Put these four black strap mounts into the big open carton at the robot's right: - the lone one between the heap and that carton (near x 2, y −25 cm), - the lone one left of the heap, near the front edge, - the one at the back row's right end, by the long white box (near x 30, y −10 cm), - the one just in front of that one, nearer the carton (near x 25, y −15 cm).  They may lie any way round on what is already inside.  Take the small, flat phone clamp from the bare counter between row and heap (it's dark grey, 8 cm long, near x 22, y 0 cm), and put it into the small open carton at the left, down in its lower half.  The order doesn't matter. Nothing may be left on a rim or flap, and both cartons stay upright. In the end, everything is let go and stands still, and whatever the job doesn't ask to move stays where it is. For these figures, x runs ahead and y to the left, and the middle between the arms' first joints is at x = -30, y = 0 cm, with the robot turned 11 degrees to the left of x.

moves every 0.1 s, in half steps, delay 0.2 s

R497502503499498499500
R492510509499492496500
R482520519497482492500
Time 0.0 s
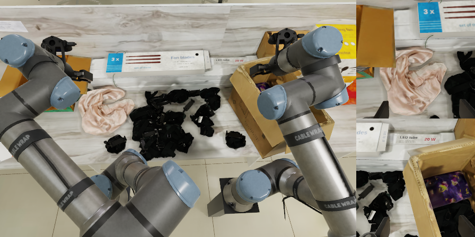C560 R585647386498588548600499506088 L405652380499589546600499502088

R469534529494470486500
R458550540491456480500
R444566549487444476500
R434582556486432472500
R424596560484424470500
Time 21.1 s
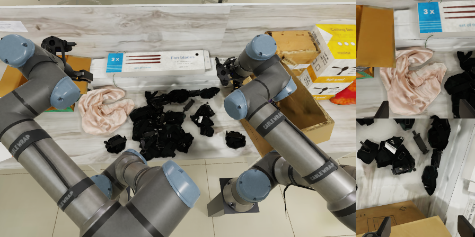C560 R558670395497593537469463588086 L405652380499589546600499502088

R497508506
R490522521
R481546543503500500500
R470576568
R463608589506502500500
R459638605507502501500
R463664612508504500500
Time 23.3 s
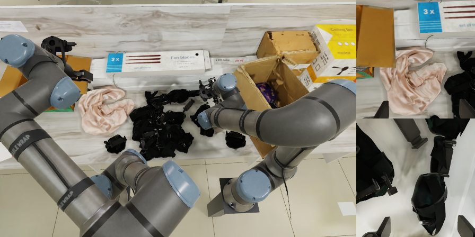C560 R552730425498588547473454585086 L405652380499589546600499502088

hold
hold
hold
R500502511500498500460
R500506523500496497460
R500510534500496497460
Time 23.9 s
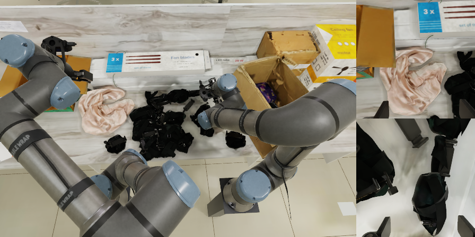C560 R552731425498588547473454585086 L405652380499589546600499502088

R502510535
R500512540501496499460
R499514541501498499460
R499512538501498499460
R498516540500498500460
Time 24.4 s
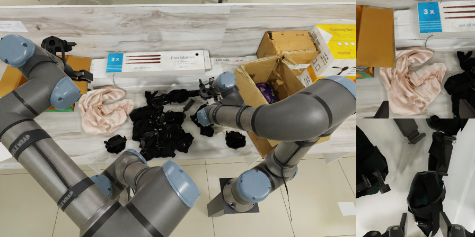C560 R552732429498588547471455584046 L405652380499589546600499502088

R498518540500500500466
R498518537500500500481
R498520534500500500493
R496520530501500501495
R497520525
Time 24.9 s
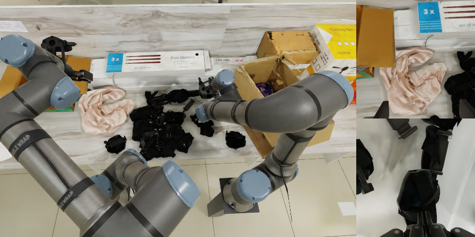C560 R552735435498589546470455584001 L405652380499589546600499502088

R497520520
R497518517
R497518511
R499516507
R499512504
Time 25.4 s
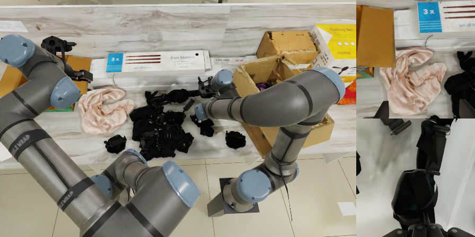C560 R552738438498588547470455584000 L405652380499589546600499502088

R500508503
R504506493
R507506484
R511506474
R515506464
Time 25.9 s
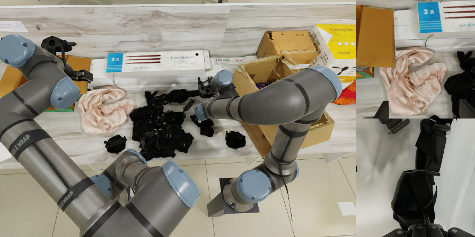C560 R552739439497588548471454584000 L405652380499589546600499502088

R518506459
R517506457
R517506457
R515506462
R514506463
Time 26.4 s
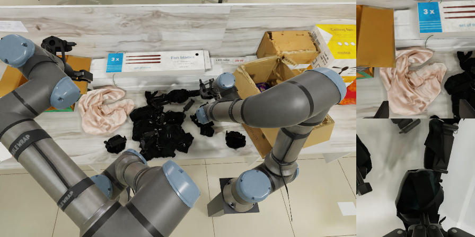C560 R554739434497588548471454584000 L405652380499589546600499502088

R512506467
R511504472
R510504476
R507502479
R507500482
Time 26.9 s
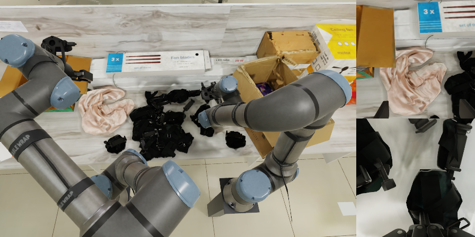C560 R556740429497588547470455584000 L405652380499589546600499502088

R505498483
R506498486
R504494490
R501490493
R500480497
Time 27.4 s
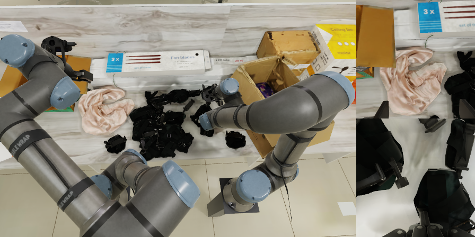C560 R557740426498588547470455584000 L405652380499589546600499502088

R499470499
R500474500
R499478501
R497486503
R497492503
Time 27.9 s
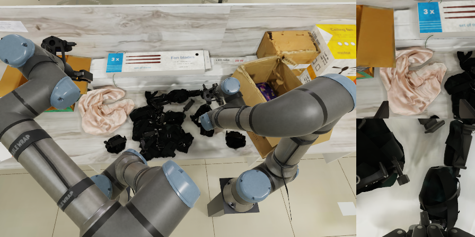C560 R557737426498588547470455584000 L405652380499589546600499502088

R499494501
R499496501
R499496501
R499496501
R499496501
R499496501
R499496501
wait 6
R494502511
R492504523500498497500
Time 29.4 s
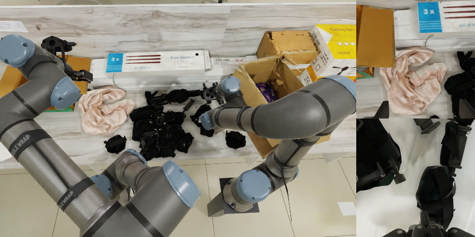C560 R557736426497588547470454584000 L405652380499589546600499502088

R488504533
R486506540
R489506531
R489506534499496499500
R489506534
R488506538
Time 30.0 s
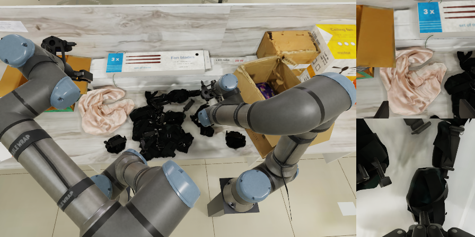C560 R555736431498588547469454584000 L405652380499589546600499502088

R486506543500496497500
R489506534
R493512527
R496518518
R500522514
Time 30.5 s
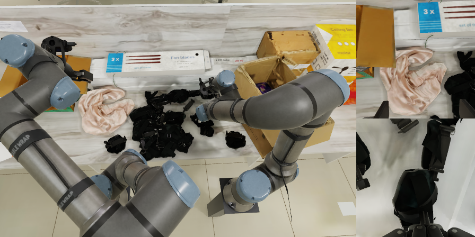C560 R553737437498588547467455583000 L405652380499589546600499502088

R500524511
R500522508
R501520504
R501516501
R503514497
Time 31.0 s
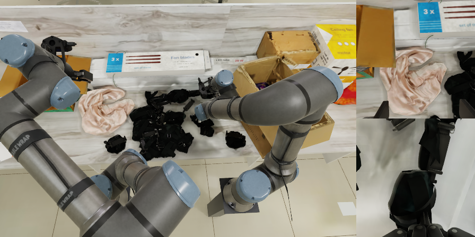C560 R553739439498588548467454583000 L405652380499589546600499502088

R506514489
R508512480
R512512470
R515512459
R517512455
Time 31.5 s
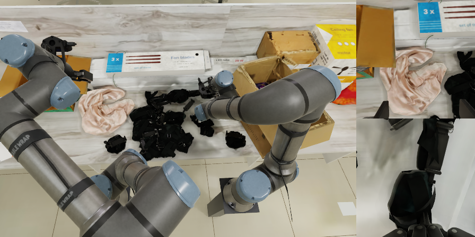C560 R553739439498587549467453582000 L405652380499589546600499502088

R518514453
R517514455
R515514459
R514514460
R514514463
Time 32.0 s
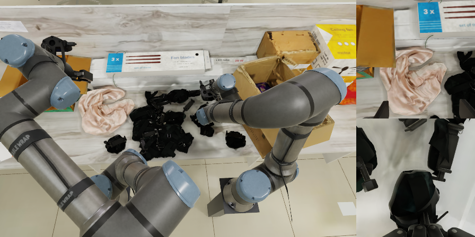C560 R555739433498587549467453582000 L405652380499589546600499502088

R512514465
R512514467
R511514469
R511514472
R510514473
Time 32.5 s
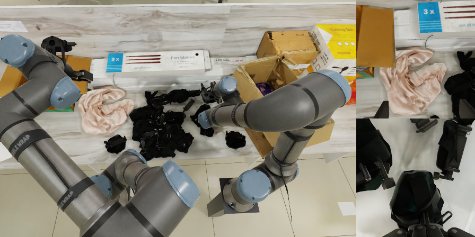C560 R556739430497587549467453582000 L405652380499589546600499502088

R510514476
R508510480
R505506483
R506496486
R506486489
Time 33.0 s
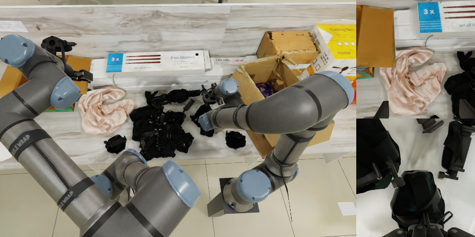C560 R556739428498587549467453582000 L405652380499589546600499502088

R503486491
R503488494
R500490497
R500494500
hold
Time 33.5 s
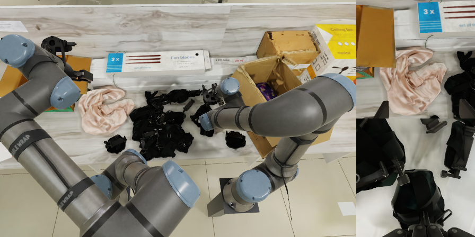C560 R557738426498588547467455583000 L405652380499589546600499502088

hold
hold
hold
R500500503489504497540
R503498506479506496540
R503498508469510492540
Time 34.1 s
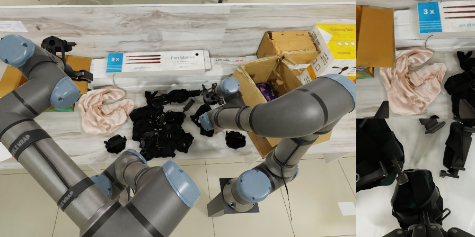C560 R557737426498588547467455583000 L405652380499589546600499502088

R506496511463512489540
R504506507463512489540
R506516503463512489529
R503520500470510490518
R503524500480506495518
